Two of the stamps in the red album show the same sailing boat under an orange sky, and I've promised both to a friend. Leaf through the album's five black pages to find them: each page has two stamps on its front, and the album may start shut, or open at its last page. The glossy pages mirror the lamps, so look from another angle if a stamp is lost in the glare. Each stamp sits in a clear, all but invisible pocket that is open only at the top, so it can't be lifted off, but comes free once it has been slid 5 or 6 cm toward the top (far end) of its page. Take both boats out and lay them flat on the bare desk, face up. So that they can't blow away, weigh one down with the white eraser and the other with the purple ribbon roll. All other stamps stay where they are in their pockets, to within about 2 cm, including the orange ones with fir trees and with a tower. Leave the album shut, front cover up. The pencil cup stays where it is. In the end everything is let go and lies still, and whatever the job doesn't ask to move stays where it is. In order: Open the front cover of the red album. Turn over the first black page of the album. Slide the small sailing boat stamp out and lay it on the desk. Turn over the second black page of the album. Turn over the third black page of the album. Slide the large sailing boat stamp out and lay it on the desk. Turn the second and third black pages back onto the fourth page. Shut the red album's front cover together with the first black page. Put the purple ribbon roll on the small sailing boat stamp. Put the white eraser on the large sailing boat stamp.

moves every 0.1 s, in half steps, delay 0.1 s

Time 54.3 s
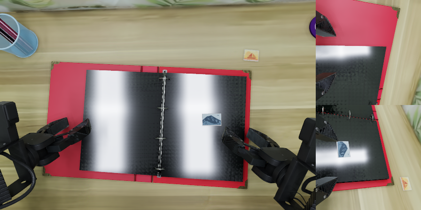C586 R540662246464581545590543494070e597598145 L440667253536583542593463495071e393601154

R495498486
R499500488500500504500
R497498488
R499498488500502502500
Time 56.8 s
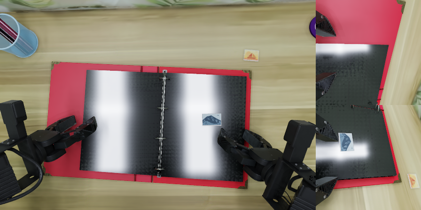C586 R540670246470584545593537494070e593601145 L443672255540581543591458494071e394602155

R488500501 L503514484
R490500501 L505514484
R490498501 L505514482
R492498500 L505514482
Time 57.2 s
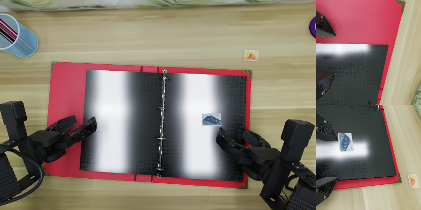C586 R540671247471584545593536493071e593602146 L443672255540581543591459494071e394602154

R492498500 L505514482
R492498498 L505514482
R492498498 L505514482
R492498498 L505514482
R492498498 L505514484
R492498498 L505514484
R492498498 L505514482
R494496496500500508500 L505514482
R498492492501500514500 L505514482
R500490492501500518500 L505514482
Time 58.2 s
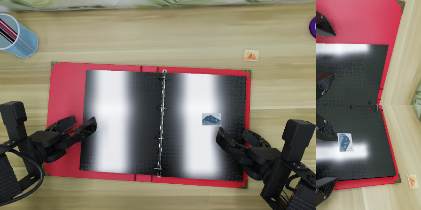C586 R539670247466582546591541493072e593601145 L442672255539581544591459494071e394602154

R500492492499498518500 L505514482
R500494492499498518500 L505514482
R502492494499500520500 L505514482
R502492494499500520500 L505514482
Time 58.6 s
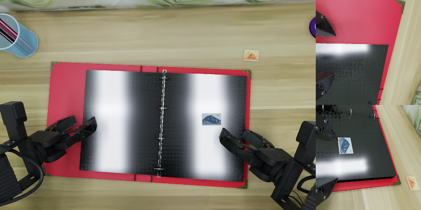C586 R540668247457577547585552494072e595598143 L442672255539581544591459494071e394602154

R502492494501500520500 L505514484
R504490494501500520500 L505514484
R504490494499500518500 L505514482
R510492495499500518500 L505514482
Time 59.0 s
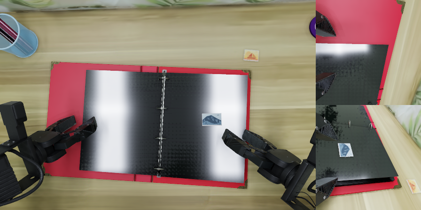C586 R539664246444568548575566495071e597595141 L442672255539581544591459494071e394602154

R512492495499500520500 L505514482
R514492495499500520500 L505514484
R514490497501500520500 L505514484
R516488497501500520500 L505514482
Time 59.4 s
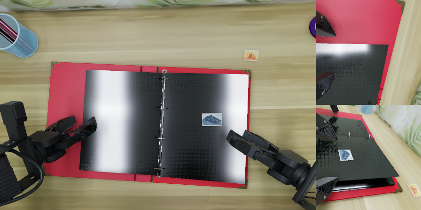C586 R539661246433557548563578497071e599594141 L442672255539581544591459494071e394602154

R516486497499502520500 L505514482
R510484497499502510500 L505514482
R504482498 L505514484
R494476498 L505514484
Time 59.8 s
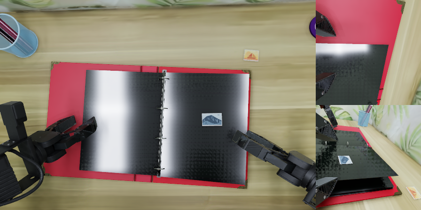C586 R540656246430552549557582496071e599593140 L442672255539581544591459494071e394602154

R490472501 L505514482
R494484498 L505514482
L505514482
R504504498 L505514484
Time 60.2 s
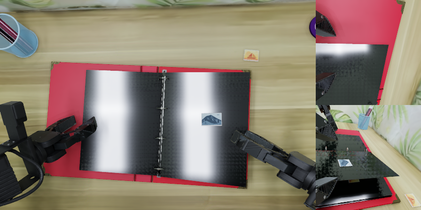C586 R538653246429551549557582496071e600592140 L442672255539581544591459494071e394602154

R504504500 L505514484
R504504500 L505514482
R504502500 L505514482
R504502500 L505514482
